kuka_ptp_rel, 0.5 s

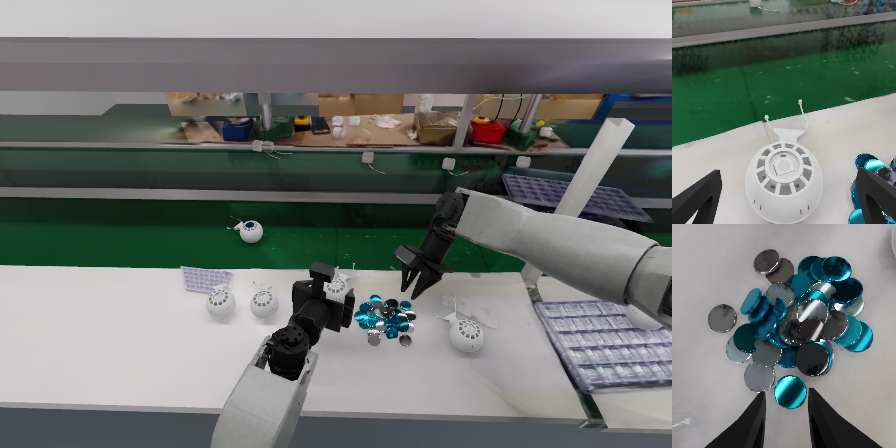R joints -71 -34 92 65 -23 11 82, 619 -105 53, -40 41 -82, 79 60 -9, 26. L joints -2 12 -18 -108 11 32 -1, 605 71 78, 88 -32 -34, -34 -94 0, 83. Torso joints -380. Base. Camera 156 57 672, 74 1 -67, 1 -100 0

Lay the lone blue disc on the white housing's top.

R: PTP_REL {A1 0.95, A2 0.75, A3 0.39, A4 -1.44, A5 0.44, A6 1.23, A7 -0.51}
R: GRIP(27.6)
L: PTP_REL {A1 -0.95, A2 0.44, A3 0.22, A4 -0.27, A5 0.00, A6 -0.78, A7 0.08}
L: GRIP(84.3)
